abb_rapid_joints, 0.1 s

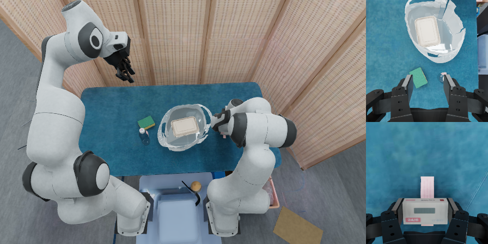R joints -12 17 4 -143 -3 159 -45, 461 -307 26, -1 1 -100, -8 -100 0, 52. L joints -28 -17 27 -99 -12 86 38, 467 213 548, 3 -34 -94, -100 -8 0, 40. Camera -134 -8 1198, 49 -1 -87, 0 -100 2
T_ROB_R: MoveAbsJ [-11.8,16.8,4.2,-143.2,-3.2,159.4,-45.2], vmax, fine, tool0;
T_ROB_R: g_MoveTo 52.0;
T_ROB_L: MoveAbsJ [-28.1,-16.9,27.5,-98.9,-12.0,86.1,38.1], vmax, fine, tool0;
T_ROB_L: g_MoveTo 39.8;

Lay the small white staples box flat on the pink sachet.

T_ROB_R: MoveAbsJ [-11.4,18.5,3.7,-142.2,-4.2,160.6,-44.4], vmax, fine, tool0;
T_ROB_R: g_MoveTo 12.0;
T_ROB_L: g_MoveTo 39.9;
